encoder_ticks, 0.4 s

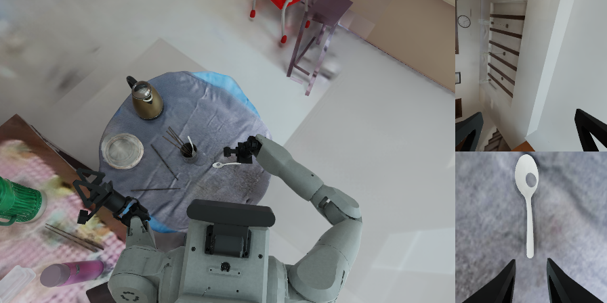R joints -41 -34 69 89 10 -35 63, 518 -21 83, -4 31 -95, 99 15 1, 31. L joints -34 -2 22 -156 89 -38 9, 232 436 619, 37 66 66, -52 -44 73, 89. Camera 70 9 1403, 34 2 -94, 10 -100 2
1582,1665,2830,3060,2158,1651,2765,31,1660,2025,2300,275,3064,1617,2147,89

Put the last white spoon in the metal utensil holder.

1584,1679,2842,3024,2161,1687,2763,31,1660,2025,2300,275,3064,1617,2147,89
